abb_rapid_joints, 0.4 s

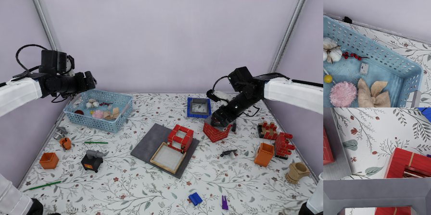R joints 22 102 82 -45 -11 -20, 381 -209 148, 32 34 -89, 70 -71 -2, 84. L joints -7 89 75 -21 1 -21, 459 343 259, 82 -11 -57, 8 -95 30, 94. Camera -184 17 678, 77 1 -64, 1 -100 -1
T_ROB_R: MoveAbsJ [21.8,102.3,82.0,-45.0,-11.3,-19.9], vmax, fine, tool0;
T_ROB_R: g_MoveTo 83.9;
T_ROB_L: MoveAbsJ [-6.9,89.3,75.0,-21.2,1.0,-21.0], vmax, fine, tool0;
T_ROB_L: g_MoveTo 93.6;

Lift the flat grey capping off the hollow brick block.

T_ROB_R: MoveAbsJ [30.6,86.6,69.0,-41.0,-6.6,-10.5], vmax, fine, tool0;
T_ROB_R: g_MoveTo 71.3;
